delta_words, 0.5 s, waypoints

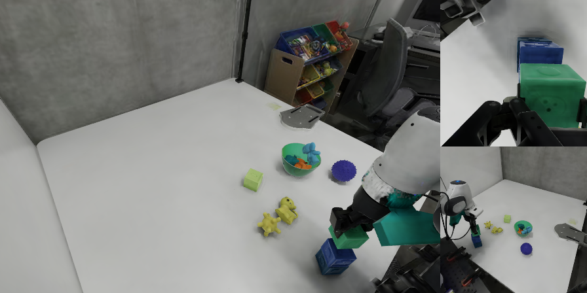R 332 496 252, -1 100 -1, -100 -1 -4, 49. Camera 655, 2 67 75, 100 -4 0

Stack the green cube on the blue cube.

R left 2 down 7 near 13 cw 1 tipright 1 close 40
